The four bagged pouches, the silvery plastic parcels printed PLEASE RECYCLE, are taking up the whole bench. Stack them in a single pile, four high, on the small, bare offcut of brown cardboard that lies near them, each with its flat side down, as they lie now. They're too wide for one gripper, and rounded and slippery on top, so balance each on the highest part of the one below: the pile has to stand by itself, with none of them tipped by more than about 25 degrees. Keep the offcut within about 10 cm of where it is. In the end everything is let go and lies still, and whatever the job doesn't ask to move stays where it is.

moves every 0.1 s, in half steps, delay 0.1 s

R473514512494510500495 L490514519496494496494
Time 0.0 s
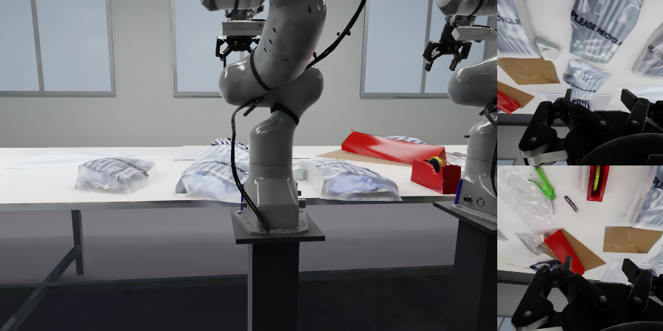C511 R662480590496587549401503487089e663438439 L487480571497587548401502490088e515438423

R448528522488522499495 L483528539493490493494
R411548539480536500489 L469548566487480487486
R383562555472546500493 L459560589481474482490
R362570571468554503486 L449570610478470478482
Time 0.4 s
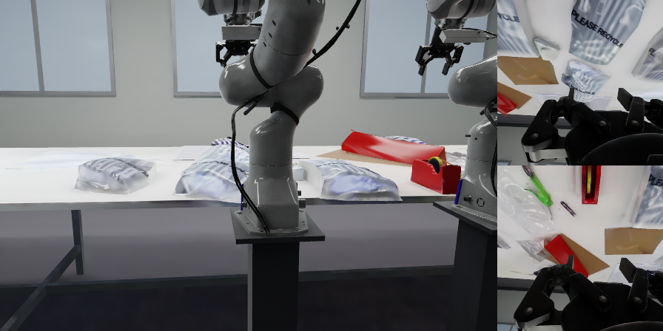C511 R655485590501590544400502497079e660434443 L485485574497589546401505485075e514433429

R353574584465560505492 L442574626476466474489
R346578594463564509485 L437578635476464472481
R342580598461564513492 L434580641476464470489
R338582595458566519485 L436580643478464470481
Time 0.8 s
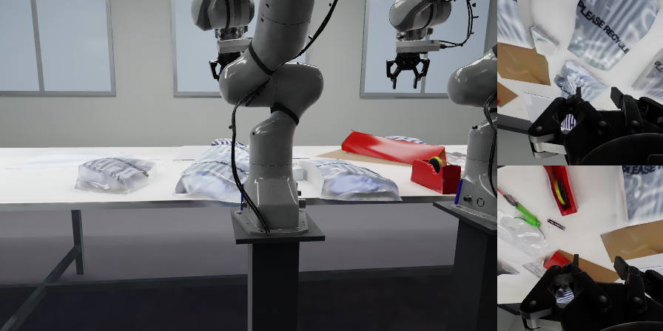C511 R634496598510595530403503525063e652421462 L478496588502593537406514470054e510419451

R334580593458566523492 L440580646480464470489
R332580593460568525486 L442580648482464468480
R330578591462568527492 L444580648484464469489
R328578590464568529486 L442578648486464469480
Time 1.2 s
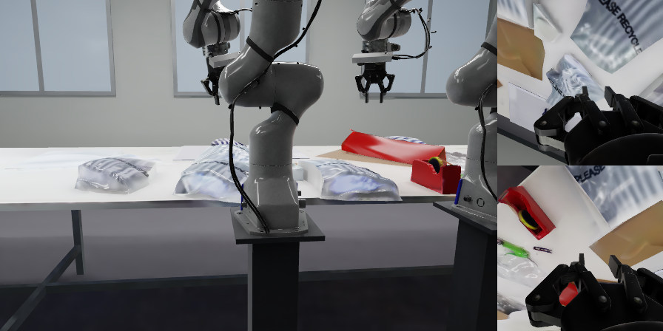C511 R610508609508599510416501555046e647413493 L470509605511595529415524452032e504412480

R330578591466566529492 L442578646488466469489
R332578591467566531486 L444578642489466467479
R332580589471566532491 L446578642491468465489
R328582590475566532489 L444578642493470465484
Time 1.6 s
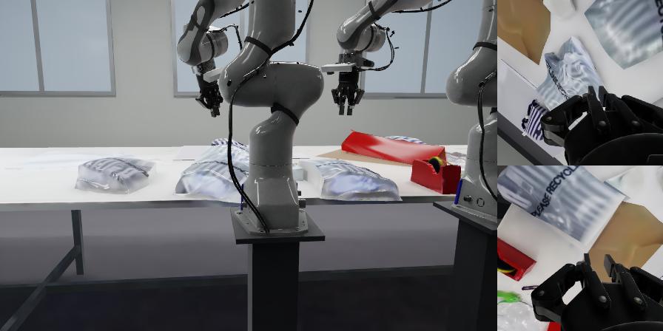C511 R587520619493600495438500579029e648416523 L462521623521594527431534436010e499416508

R322582590479566534500 L440578642495470465494
R318582588483566537500 L439578640499470466495
R320580588485566539500 L440576642501470464500
R325578586489566539500 L444576642503468464500
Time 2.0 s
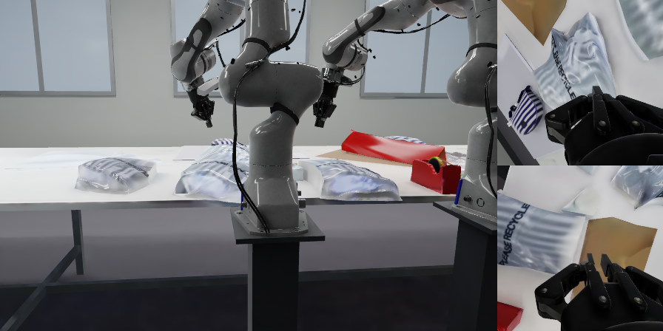C511 R566531628477597491463500593022e647425543 L455532638530591529446541427000e495425528

R328576587491566537500 L446574642503468462500
R345568582495560534500 L453566633505472466500
R358562575497556532500 L456558623507474468500
R378550568500548528500 L463546609508478473500
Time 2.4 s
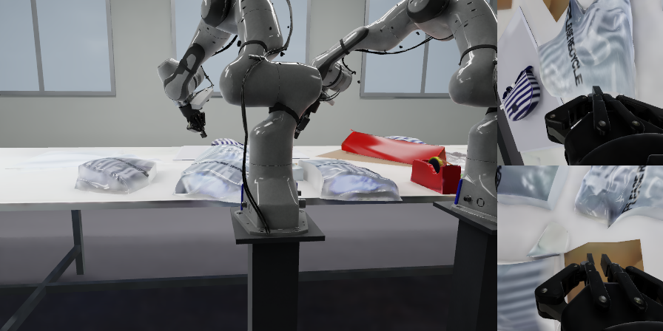C511 R540544639456590499496499600022e639439558 L447546657539585536467549420000e485443544

R393542562500542524500 L468536598508480475500
R411532557500536520500 L473526584508484477500
R422526552503532518500 L476518574508486481500
R446514542501524514500 L484506555507490485500
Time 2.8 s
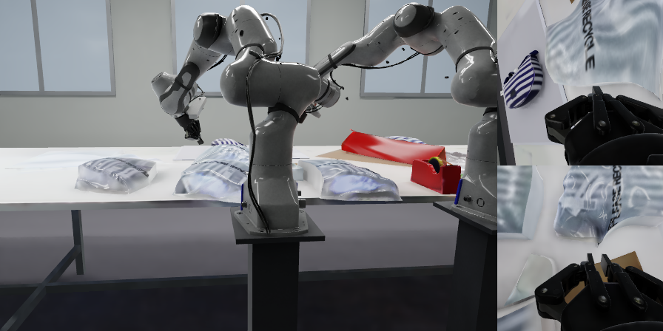C511 R525552645447585508515500599022e632449563 L442554668543580542480554418000e479456550

R465506531501516508500 L491496539505494488500
R482498525502510506500 L498488528505496490500
R490492521502508504500 L502484520503498492500
R493492517502508504500 L503482516503498492500
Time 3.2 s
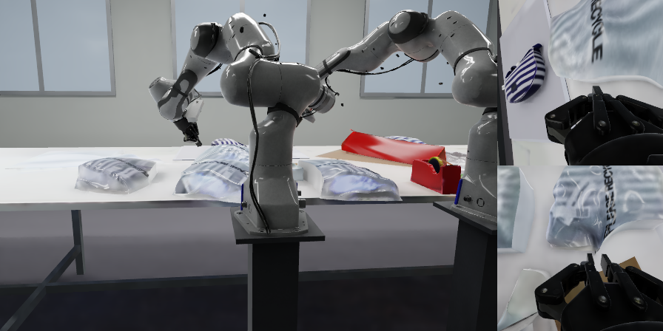C511 R521554648445583512521500598022e629453564 L440556672544578545484556418000e477462552

R493492515500506502500 L503484514503500492500
R493496511 L501488510502500494500
R494498505 L500494506
R494500502
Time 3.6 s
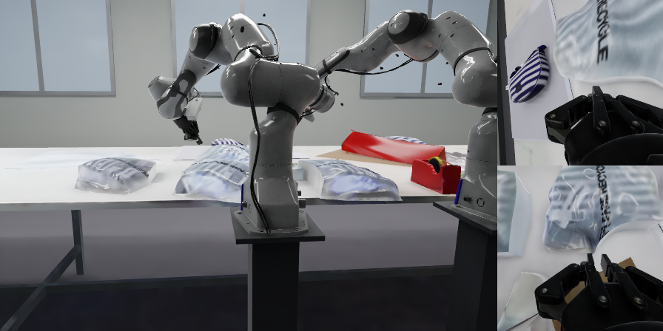C511 R520553650445582513523500597022e628453564 L440554673545577545485557419000e476463552

hold
hold
hold
hold
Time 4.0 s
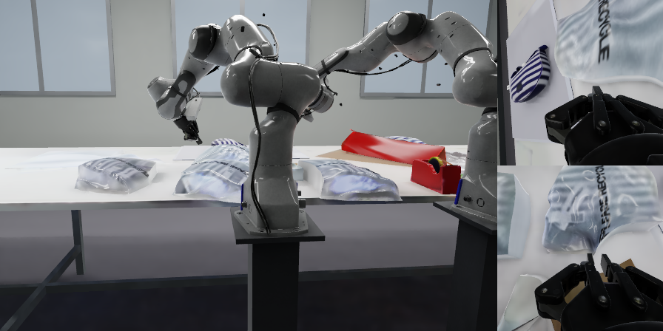C511 R519553650444582514524500597022e627454564 L440554674546576546486557419000e475463552

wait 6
R504532496 L500532498
R506562495 L500562496
R506584495 L500584498
R504594498 L500594500
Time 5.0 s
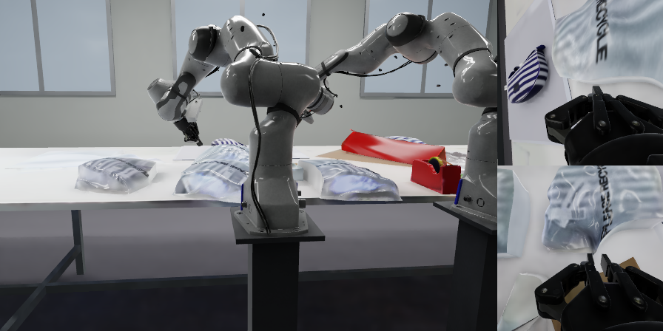C511 R520555649445582513524501597022e627455565 L441556673547576545486557419000e475464553

R500584504 L496588506
R495572510506498504500 L493576511506500504500
R491558511508498505500 L489562513508500505500
R491550513508498505500 L489554513508500505500
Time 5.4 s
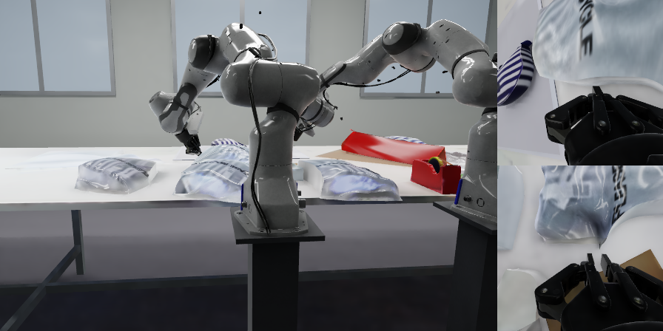C511 R521570648446583510524503597022e626462568 L442571672547577544487555417000e474471555

R489532511508500505500 L489536513508500505500
R489516511508500505500 L489520511506500504500
R489504511508500503500 L489508511506502502500
R491496509508500503500 L489502511506502502500
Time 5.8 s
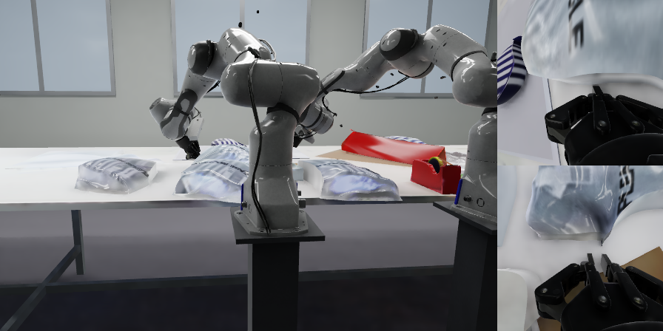C511 R521576648445583511524503597022e625466569 L442576672546577544488555417000e474474555

R491494509506500502500 L491502509506502502500
R495496508506500502500 L493504507506502502500
R498500506 L496506506
R498502504 L496506504
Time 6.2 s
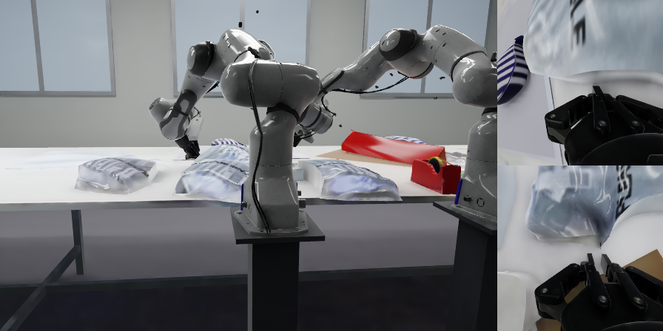C511 R520575649445582512524502597022e625466569 L441576673546576545487556418000e473475555

L496504502
hold
hold
hold
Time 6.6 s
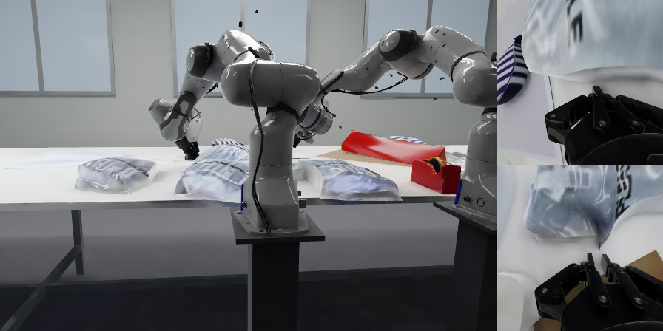C511 R520576649444582513524501597022e625467569 L440576673546576546486557419000e473476555

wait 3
R479498508 L510498497
R461498515 L518498495
R442500517 L525498492
R430504518 L529500486
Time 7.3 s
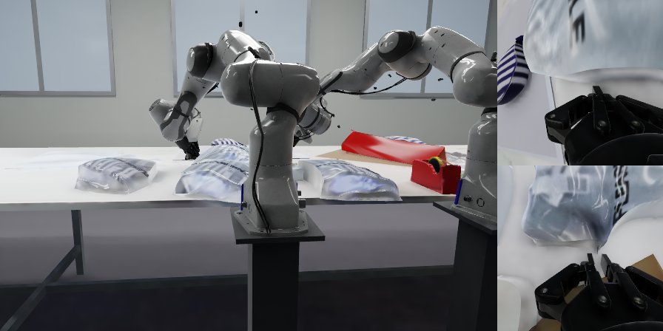C511 R518575650444582514523499597022e623468569 L441576674546576547486558420000e473476555

R432506519 L542500479
R436508521 L552496472
R442508521 L561492469
R442506523 L571490462
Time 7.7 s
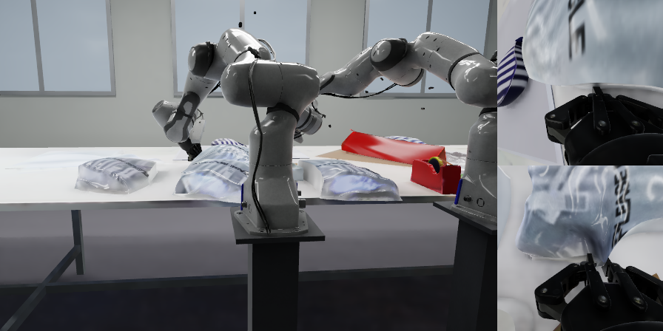C511 R509575652444582514522499597022e616474567 L443577675545575548487559420000e474474555

R444490522 L579480460494502498500
R444476520 L590468459493506493500
R451454516 L596448460493508489500
R455434514502504506500 L601432462491510487500
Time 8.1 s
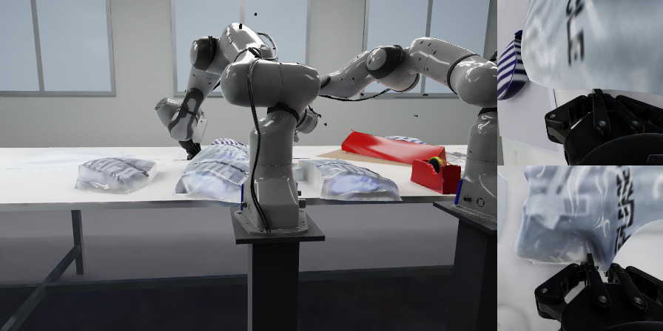C511 R506575654446583512521500598022e613479566 L441576674538577551487559420000e476469555

R469402514502502506500 L615410461491510485500
R483376511502500506500 L630394458489508483500
R513358507500498506500 L658388455487506483500
R540348501500496506500 L685388449485506481500
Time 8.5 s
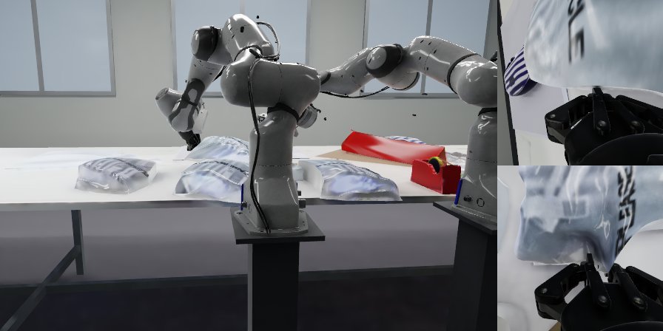C511 R506568657446583512520499598022e614476566 L441563675536576554488561422000e478461553

R571362494498494506500 L715408443484506481500
R587378485497494508500 L732428438484506481500
R598402476495494510500 L744456433483504483500
R603420472497494510500 L748472432485504483500
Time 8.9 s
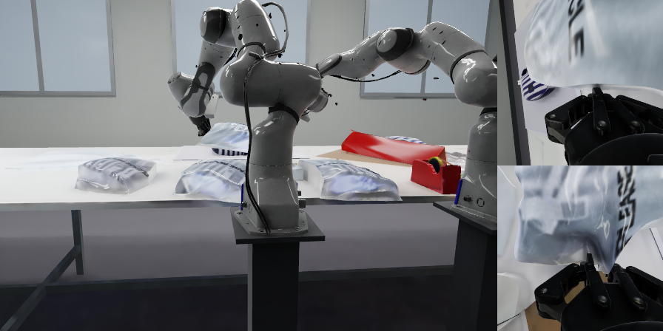C511 R521555662447584511517498598022e623463566 L455549676534576555490562422000e486449549

R603436470497494510500 L748488432485502483500
R599444470497492510500 L746496432485502483500
R595448470497492510500 L742500433487502483500
R591450471497492510500 L738500435487502483500
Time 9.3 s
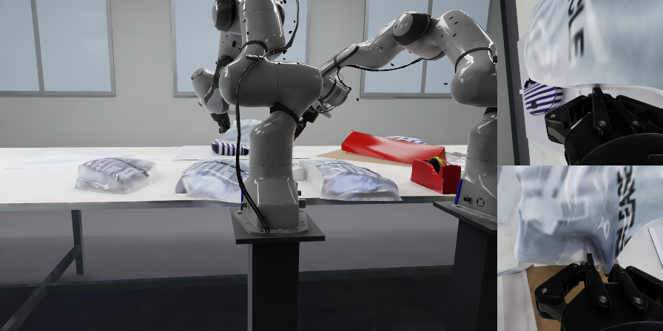C511 R544552663447584508514499599022e636452566 L477546675533576556494561421000e496441546

R587450471497492510500 L734498437487502483500
R583450471497492510500 L732496438489502483500
R580450472497492510500 L730496440489502485500
R580450472497492512500 L729496442489502485500
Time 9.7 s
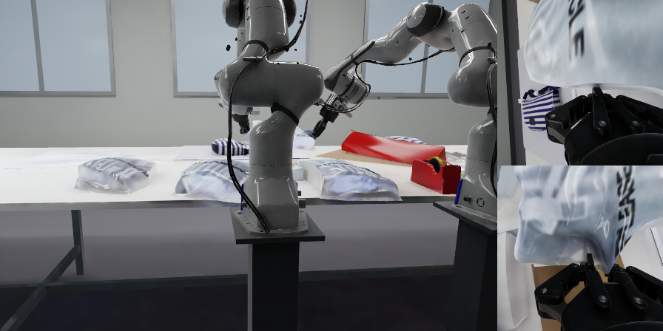C511 R566551664447585506510499599022e648445565 L499547674532576557498561421000e504437544

R578452472497492512500 L727496444489502485500
R576452474497490512500 L727496446491502485500
R574456474497490510500 L725498448491502487500
R572458474497490510500 L723498450491500487500
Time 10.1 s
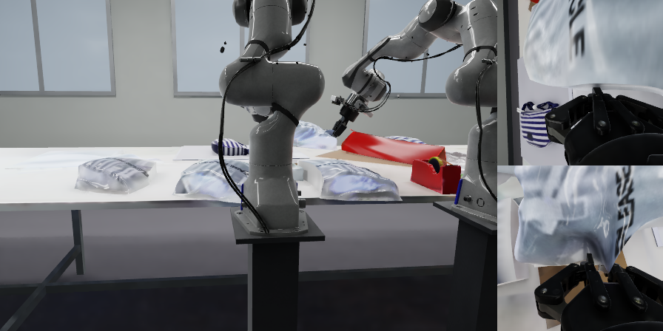C511 R588551665447584505507498600022e657441563 L521547672530576558501560420000e511436543

R558486475495490510500 L711524451491500487500
R548512476495490510500 L698552454491500487500
R518544475493490509500 L668584457491502487500
R489568481493492511500 L643602465493502489500
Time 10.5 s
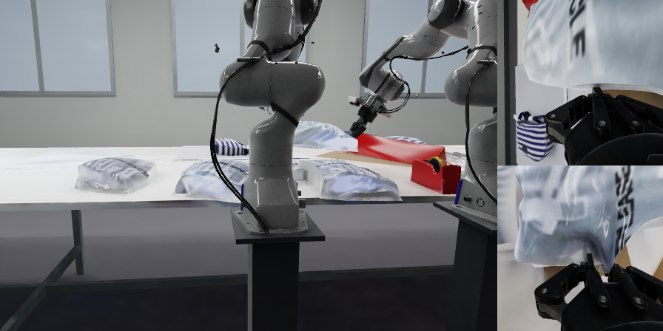C511 R606552665447585504503498600022e664440561 L538549669528576559505560420000e518437543

R463574485493492511500 L616602479497504490500
R446572492495492514500 L599594490499506490500
R440556497497494512500 L586572501501508488500
R440542501497496512500 L576556508503510488500
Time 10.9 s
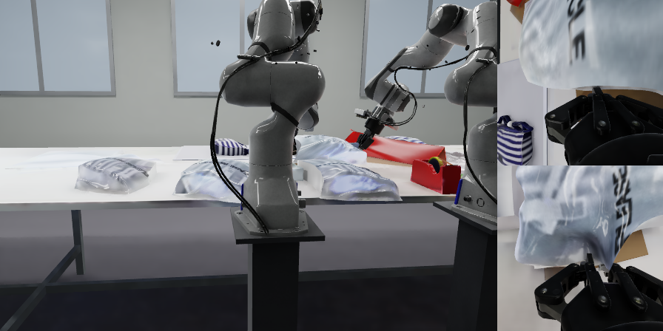C511 R614567663447585500499499600022e667446565 L546566664526578557508556418000e520445549

R448528500497498512500 L565538511503510488500
R458520499497498510500 L557528511503510488500
R464514497499498510500 L549520510505510488500
R472512498499498508500 L541516509505510488500
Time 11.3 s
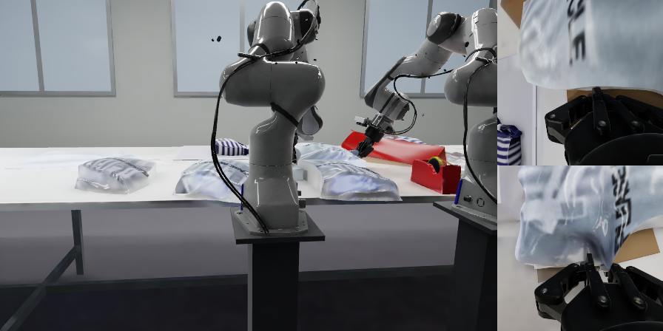C511 R614574663446584500499500600022e668451569 L546574664526579556509556417000e520451553

R482506497499498508500 L533506511505510490500
R491504493497498508500 L523500510505510490500
R491504493498498506500 L523500508503508492500
R491504491498498506500 L524498506502508494500
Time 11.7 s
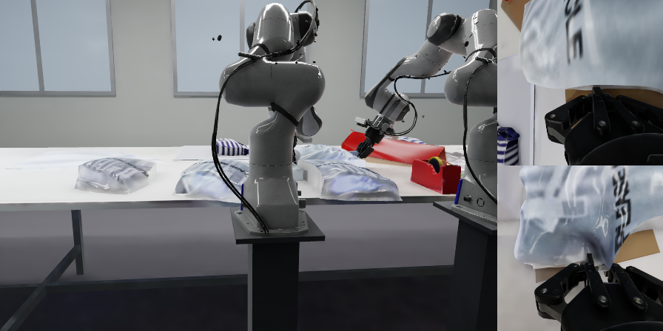C511 R614575664445583500498499600022e669452569 L546577664528578556509556418000e520453554

R489504491498498506500 L522498504502508494500
R489504491498498506500 L522498504502506496500
R489504491498498506500 L522498504502506496500
R489504491498498506500 L522498504502506496500
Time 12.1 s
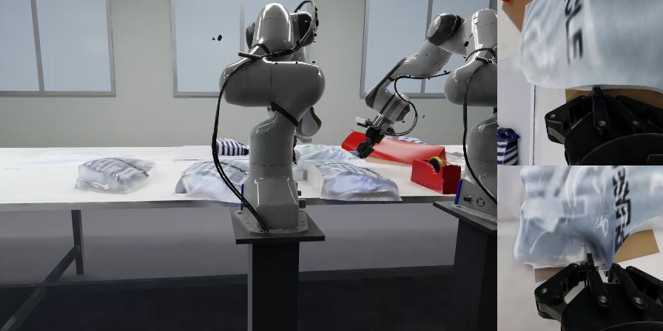C511 R614575664444583500498499600022e669452569 L547577665529577556509556418000e519453554

R489504491 L522498504502506496500
R489504491 L522498502502506496500
R489504491 L520498500
R489504491 L520498500
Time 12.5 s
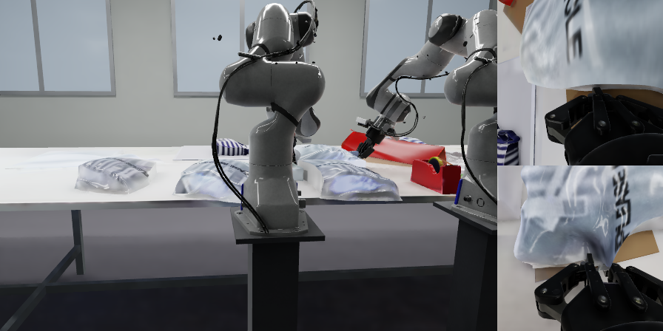C511 R614575664443582500498499600022e670452569 L547577665531577557508557418000e519453554

R489504491 L520498500
R489504491 L520498498
R489504491 L520498498
R489504491 L520498498
R489504491 L520498498
R489504491 L520498498
R497502492496498500516 L506496498
R505500490496498500516 L492494499
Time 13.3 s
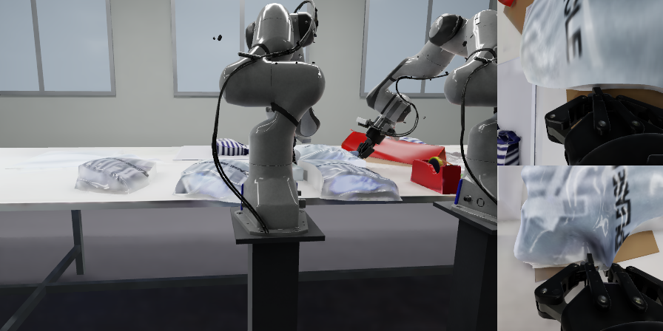C511 R614575664443582500499499600023e670453569 L547577665531576557508557418000e519453554

R519498489496498500513 L478494498
R531498486 L462492499
R557492487 L460488497
R581486488 L462484493
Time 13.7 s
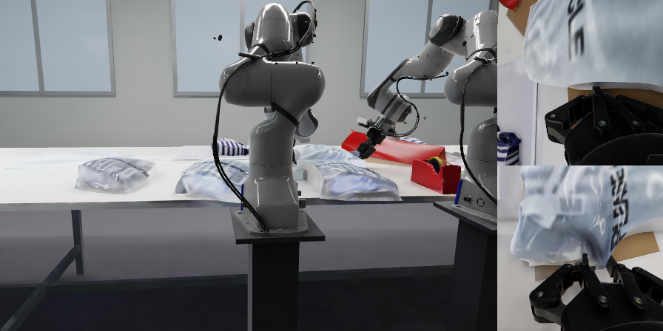C511 R615575663442582500498499600037e671453569 L547576666534575557508558419000e518453554

R587458489 L451454486
R583430487 L441422479494496502500
R566400453498496496488 L439394433484498497500
R549382418498492494488 L439378385475498492500
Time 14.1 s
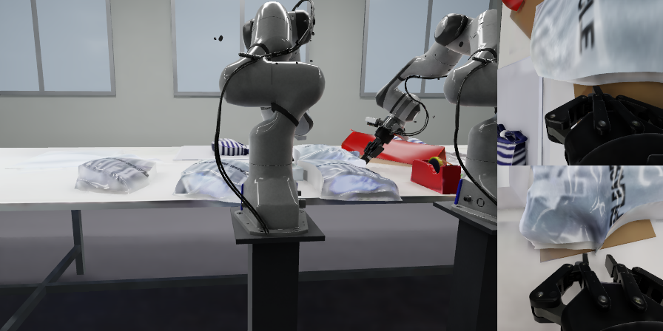C511 R625573663441580499498500600036e675451567 L543572668534575557506558419000e516449552

R522396371498488494484 L456394328467500489500
R507418334499488492493 L469414289463500489500
R495446311499488492487 L483436264461500489500
R492464301499488490492 L490448256461500489500
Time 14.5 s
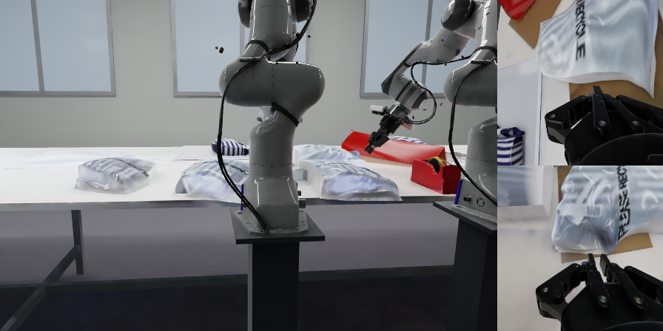C511 R624560652439579496492499600017e675439558 L542558652541579546507547412000e514434540

R494474301499490488487 L491452259461500491500
R498480305501490486493 L489452262463498491500
R501482309503492486491 L489450268463498491500
R503482314505492484500 L490450270465498491500
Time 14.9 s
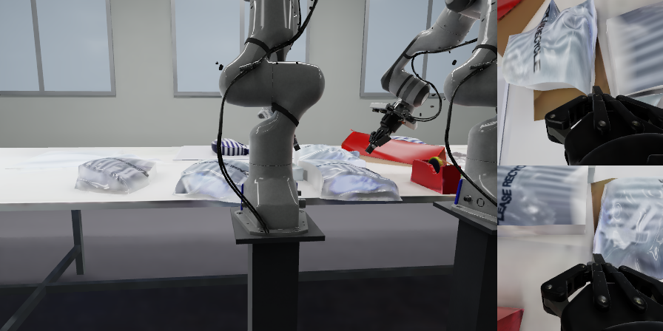C511 R617557627438578489484501599003e670427546 L546553622549582529506530405000e513421522

R505482318505494484500 L490454274467498491500
R506482320505494484500 L492458279467498491500
R511484338505494484500 L490476301470496494500
R516484353505494484500 L488492324474496496500
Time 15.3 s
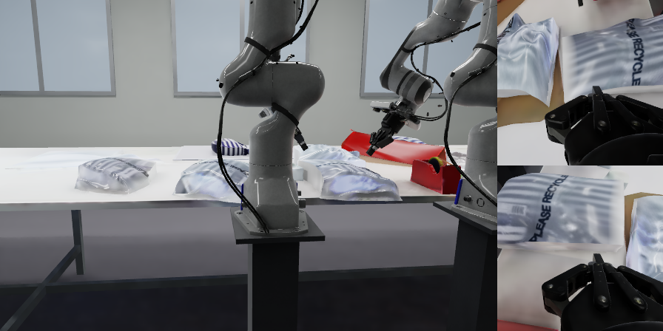C511 R610555603438577486478501598000e662419533 L549549593555582513504513401000e512413503

R520486379505496484500 L482518370478494498500
R518484399505498486500 L481538408482496501500
R522486432503500488500 L482532446488494501500
R524486456503500490500 L482520472492494501500
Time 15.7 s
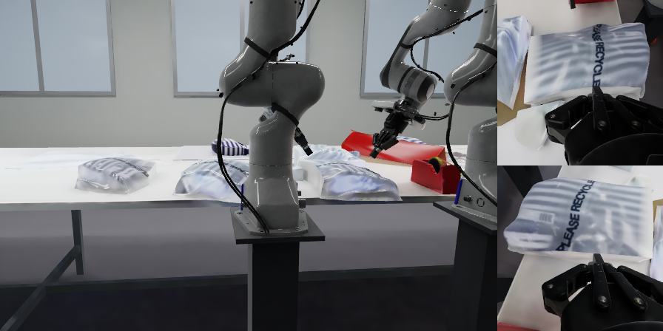C511 R608555588441580484475500597000e654414521 L549551574558581503503502400000e512412493

R526488474503502492500 L485508489496494502500
R526490482502504494500 L484504495500494502500
R523492484500504494500 L484502497500494502500
R521494484 L484500497500494502500
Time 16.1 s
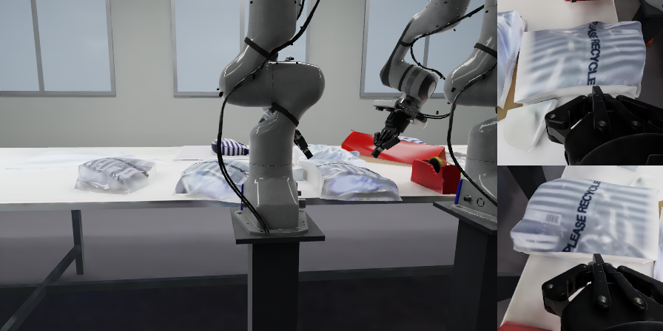C511 R609554585443581485474500597000e652413516 L549553572558581502503500400000e512412494

R521492488 L486500497500494502500
R517492493 L490500497
R510492497 L494498498
R504496500 L496498500
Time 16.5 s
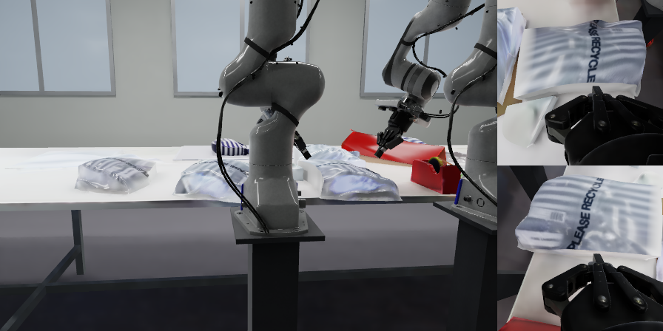C511 R611554583444582485475500597000e651413513 L548553572558581502505499400000e512412494

hold
R496502502
R496504502
R498504502
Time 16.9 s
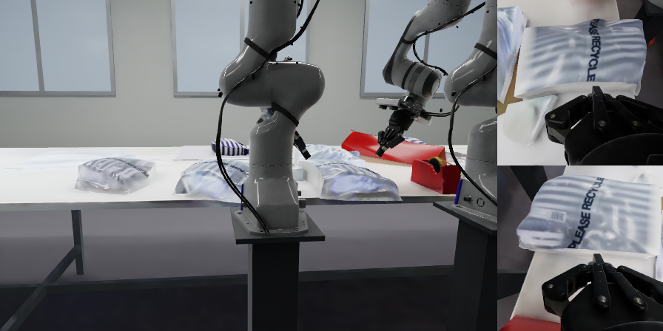C511 R612553583445582486475500597000e650412511 L547553572557582503506500400000e512412493

R498504502
R498504502
R498504502
R498504502
R498504504
R500502504
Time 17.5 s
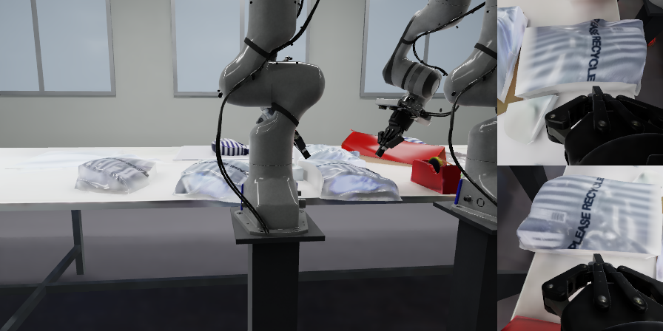C511 R611553583445582486476501597000e650412511 L547553572557582503506500400000e512411492

R500500506
R500500506
R500498506
R502500506
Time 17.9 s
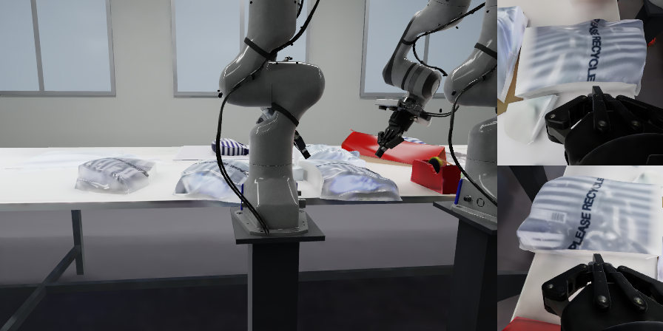C511 R611553583444582485476501597000e650412512 L547553572557582503506500400000e512411492

R502500504
hold
hold
hold
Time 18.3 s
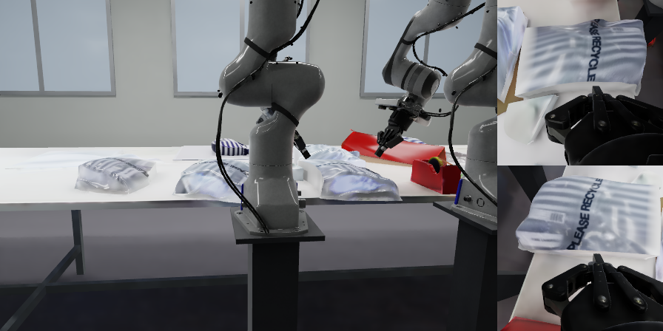C511 R611553583444582486476501597000e650412512 L547553572557582503506500400000e512411492

hold
R502534500 L502534498
R502566500 L500566496
R500588496 L500588494
R496598494 L498600496
R492592495 L500594502500506502500
